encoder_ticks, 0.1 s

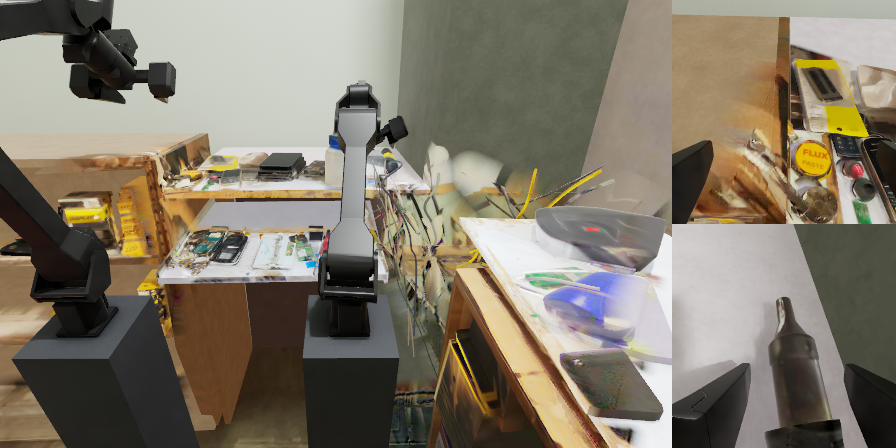R joints -5 143 125 -25 24 -16, 638 -336 142, 63 -47 -62, -17 -86 48, 50. L joints 1 69 75 -44 0 -1, 354 215 337, 79 1 -62, 3 -100 1, 86. Camera -431 -188 465, 88 0 -48, 0 -100 0
1991,3677,3475,1759,2324,1861,50,2059,2837,2904,1550,2047,2036,86

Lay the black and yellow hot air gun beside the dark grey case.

1990,3678,3480,1756,2331,1858,45,2059,2837,2904,1550,2047,2036,86
